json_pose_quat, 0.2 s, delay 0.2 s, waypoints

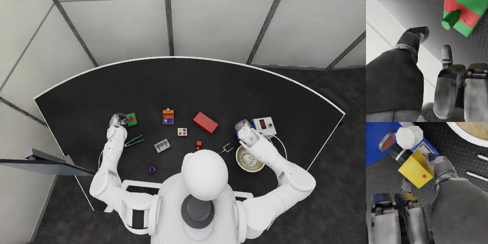R 501 -323 85, 10 -48 -87, -98 -21 0, 47, tips -56 -68 198, -53 -125 198, -28 -79 95, -8 -80 88, 11 -86 81. L 573 473 81, 55 -44 -71, 38 89 -26, 31, tips -50 79 191, -49 119 192, -26 85 90, -5 87 85, 13 92 75. Camera 33 53 1293, 40 2 -92, 6 -100 0
{"right": {"position": [0.501, -0.323, 0.085], "rotation": [0.162, 0.751, -0.609, 0.198], "gripper": 0.047, "thumb": [-0.056, -0.068, 0.198], "index": [-0.053, -0.125, 0.198], "middle": [-0.028, -0.079, 0.095], "ring": [-0.008, -0.080, 0.088], "little": [0.011, -0.086, 0.081]}, "left": {"position": [0.573, 0.473, 0.081], "rotation": [0.333, 0.139, 0.913, -0.191], "gripper": 0.031, "thumb": [-0.050, 0.079, 0.191], "index": [-0.049, 0.119, 0.192], "middle": [-0.026, 0.085, 0.090], "ring": [-0.005, 0.087, 0.085], "little": [0.013, 0.092, 0.075]}}

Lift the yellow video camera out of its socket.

{"right": {"position": [0.502, -0.326, 0.074], "rotation": [0.163, 0.749, -0.610, 0.201], "gripper": 0.020, "thumb": [-0.053, -0.076, 0.197], "index": [-0.050, -0.118, 0.197]}, "left": {"rotation": [0.336, 0.139, 0.911, -0.193], "gripper": 0.034, "index": [-0.048, 0.119, 0.191]}}
